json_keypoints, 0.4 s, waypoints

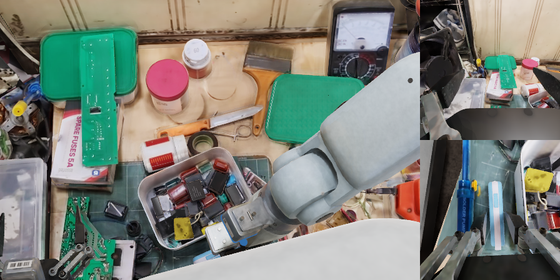R 218 -37 41, -6 37 -93, 99 17 0, 32. L 307 209 263, 96 -15 -24, -15 -99 1, 101. Camera 84 24 1069, 31 -8 -95, -25 -97 0
{"right": {"points": [226.0, -81.7, 152.3, 192.9, -41.4, 41.1, 243.8, -32.7, 41.1]}, "left": {"points": [192.0, 226.5, 291.6, 298.2, 149.0, 263.3, 316.2, 269.0, 262.5]}}

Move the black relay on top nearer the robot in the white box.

{"right": {"points": [235.7, -80.6, 213.4, 202.4, -40.4, 102.2, 254.3, -31.5, 102.3]}}
